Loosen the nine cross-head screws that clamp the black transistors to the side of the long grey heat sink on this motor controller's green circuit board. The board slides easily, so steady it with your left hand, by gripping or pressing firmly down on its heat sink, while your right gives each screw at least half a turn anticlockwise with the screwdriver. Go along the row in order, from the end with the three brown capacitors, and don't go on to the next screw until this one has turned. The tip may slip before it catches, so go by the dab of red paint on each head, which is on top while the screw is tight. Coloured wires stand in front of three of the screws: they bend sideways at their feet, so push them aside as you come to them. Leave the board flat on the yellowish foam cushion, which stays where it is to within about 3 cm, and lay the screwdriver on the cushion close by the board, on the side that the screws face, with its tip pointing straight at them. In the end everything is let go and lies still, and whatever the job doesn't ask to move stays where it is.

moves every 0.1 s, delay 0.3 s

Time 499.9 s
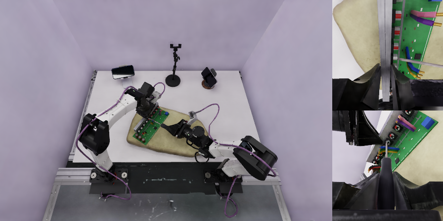C560 R501716347427518566546584528024 L468722371515596523581501441017

R502500497 L494539456476502508490
R505499497499499500490 L494539456476502508490
R507498496499498499490 L493539456476502508490
R507498495 L493539455476502508490
R507501494500498497490 L493539455476502508490
R507506492500497495490 L493539455476502508490
R508510492504495491490 L493539456476502508490
R510510491508494488490 L494539456476502508490
R509515492512492485490 L494539456476502508490
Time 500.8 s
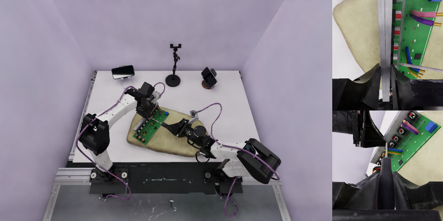C560 R502713347426515566545584530024 L468722371515596523581501441017

R507519492515491483490 L493539455476502508490
R506522492512493485490 L493539455476502508490
R505520491518491481490 L493539455476502508490
R504519491525490478490 L494539456476502508490
R504516491532488474490 L493539456476502508490
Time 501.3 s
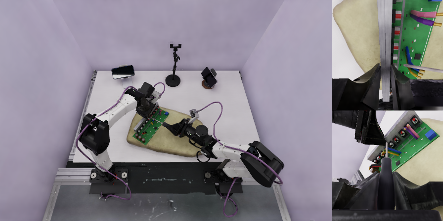C560 R504712347424514564551573546024 L468722371515596523581501441017

R503515491536487472490 L493539455476502508490
R502515489528489477490 L493539455476502508490
R499515485519491482490 L493539455476502508490
R498515483511493488490 L494539456476502508490
R498515482507494490490 L493539456476502508490
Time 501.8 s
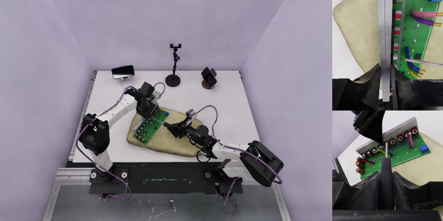C560 R505713348421511561560539570024 L468722371515596523581501441017

R499515484506496492490 L493539456476502508490
R498515482505496492490 L493539455476502508490
R497515481504496493490 L493539455476502508490
R497514480503495493490 L493539455476502508490
R497514480502495493490 L494539456476502508490
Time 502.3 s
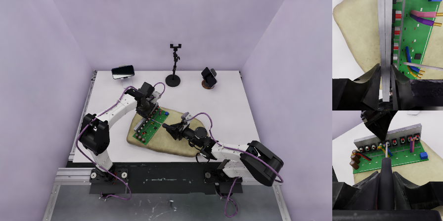C560 R503714346420511559560523577024 L468722371515596523581501441017

R497514479502494493490 L493539456476502508490
R496515478502494493490 L493539456476502508490
R495515477502493494490 L493539455476502508490
R495514476502493494490 L493539456476502508490
R494514476502492494490 L493539456476502508490
